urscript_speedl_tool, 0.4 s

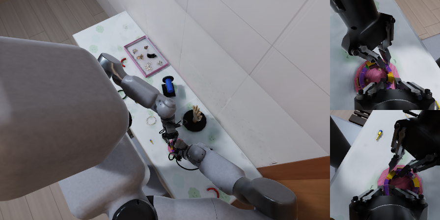R 55 1074 173, -32 93 18, 51 0 86, 9. L 40 1071 202, 11 87 -48, -98 0 -22, 15. Camera 1105, 0 93 38, 100 0 0

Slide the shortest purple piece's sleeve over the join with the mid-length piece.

speedl(in_tool([0.000, 0.000, 0.000, 0.00, 0.00, 0.00]), a=5) # right
rq_move(255) # right
speedl(in_tool([0.009, -0.003, 0.006, 0.03, 0.01, -0.04]), a=5) # left
rq_move(255) # left
